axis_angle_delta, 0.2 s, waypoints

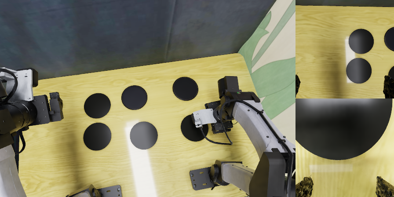R 201 -266 43, 1 1 -100, 100 1 1, 71. L 275 269 317, 47 -1 -88, -3 -100 0, 94. Camera 67 22 824, 33 -6 -94, -18 -98 0

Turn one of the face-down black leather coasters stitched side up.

right position: -0.7 0.1 -0.6; rotation: -0.25 0.82 0.51 2.0; gripper: 7.0
